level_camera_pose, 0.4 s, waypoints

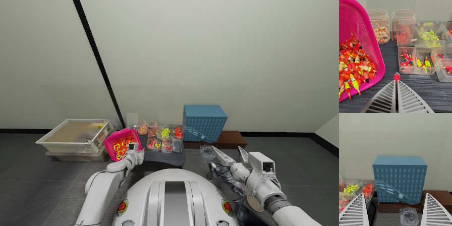R 288 439 294, 0 36 93, 100 0 -1, 119. L -205 660 416, 3 69 73, 100 -1 -4, 0. Base. Camera 745, 0 59 81, 100 0 0
R572610323500536593600500499119 L449665354503569573600499496000 B500500500

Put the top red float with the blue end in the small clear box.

R572610324501536593600500499119 L471665371508571570599499489000
